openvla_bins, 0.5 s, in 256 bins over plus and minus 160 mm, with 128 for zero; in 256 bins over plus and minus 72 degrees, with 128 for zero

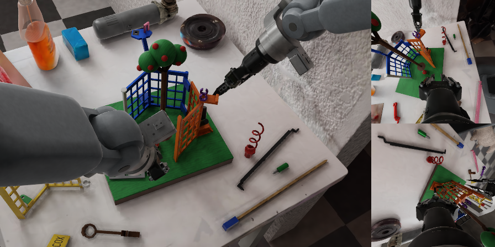R 73 -68 951, -60 52 61, -52 33 -79, 0. L -49 88 847, 22 20 95, 50 82 -29, 25. Camera 845, 8 -58 -81

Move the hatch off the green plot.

128 128 128 128 128 128 0 82 111 126 116 135 151 64
